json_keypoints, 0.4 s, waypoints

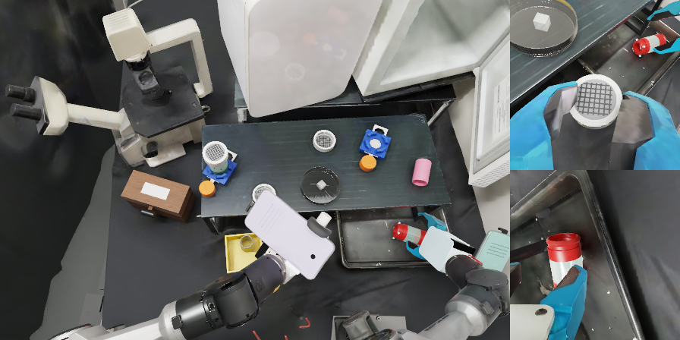R 231 -467 63, 48 -13 -87, -79 36 -49, 64. L 210 -182 174, 42 -61 -67, -72 -68 16, 41. Camera 57 -44 910, 40 -2 -92, -5 -100 0
{"right": {"points": [173.2, -451.3, 167.2, 263.9, -482.1, 83.7, 197.6, -452.2, 42.5]}, "left": {"points": [159.7, -109.4, 254.2, 188.3, -203.1, 178.5, 232.4, -161.5, 168.5]}}

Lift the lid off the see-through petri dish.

{"right": {"points": [151.1, -410.5, 256.0, 239.3, -448.6, 172.7, 166.5, -435.5, 132.3]}, "left": {"points": [161.9, -241.2, 170.5, 206.0, -319.5, 90.4, 221.9, -307.4, 89.7]}}
